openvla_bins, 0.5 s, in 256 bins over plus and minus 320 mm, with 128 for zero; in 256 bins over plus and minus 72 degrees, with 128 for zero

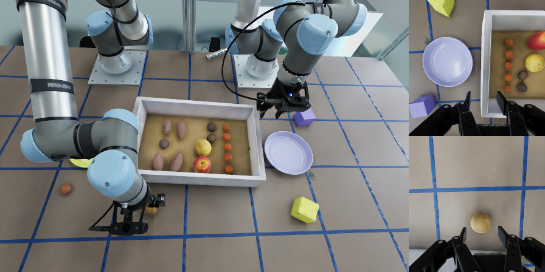R -184 221 601, -6 50 86, -100 -1 -6, 66. L 227 -73 657, -6 51 86, -100 -6 -3, 53. Camera 708, 6 -50 -86

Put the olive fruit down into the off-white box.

128 134 138 128 128 128 192 128 128 128 128 128 128 154
